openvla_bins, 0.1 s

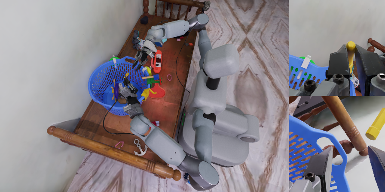R -62 -180 957, -49 86 -16, -50 -43 -76, 34. L -110 -105 848, -30 -84 44, 86 -45 -26, 8. Camera 1180, 0 -51 -86

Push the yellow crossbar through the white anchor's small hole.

127 128 129 112 128 128 85 128 128 128 128 128 128 0
